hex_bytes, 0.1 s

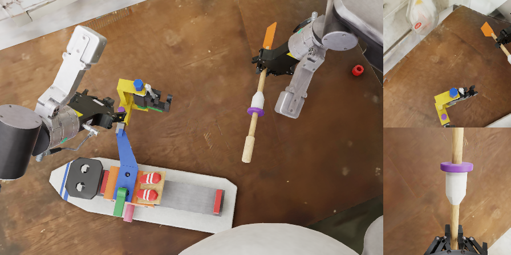R 163 840 380, -37 93 6, -90 -37 23, 11. L -157 711 255, 31 80 51, 86 -1 -52, 0. Camera 979, 0 96 28, 100 0 0

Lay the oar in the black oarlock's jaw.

8458A88117A380A818FFF79F7E48767E57ED81AFFF
